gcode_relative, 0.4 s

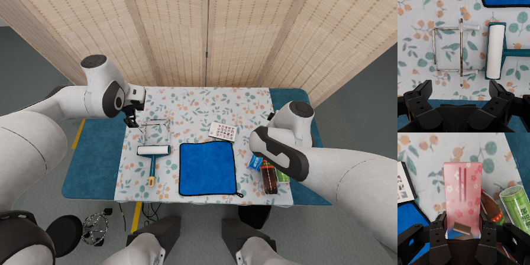R 473 -290 132, -1 0 -100, -43 -90 1, 44. L 567 305 216, 0 0 -100, -100 -5 0, 85. Camera 221 -1 863, 39 3 -92, 3 -100 -2

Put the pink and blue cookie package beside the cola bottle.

T1 G91 G1 X-44.1 Y28.9 Z-27.0 A-0.2 B0.1 C26.0 S43.5
T2 G91 G1 X0.0 Y0.0 Z0.0 A0.0 B0.0 C0.0 S85.0
